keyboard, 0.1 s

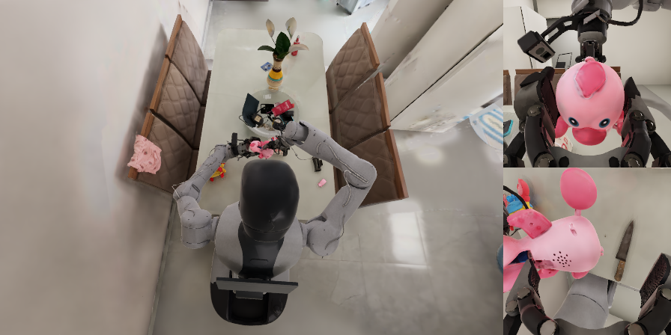R 135 1044 476, -36 93 5, 93 36 -5, 120. L 52 998 478, 89 -46 -2, -1 2 -100, 69. Camera 1272, 1 94 34, 100 -2 0

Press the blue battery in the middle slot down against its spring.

R> a2 f1 L> x42
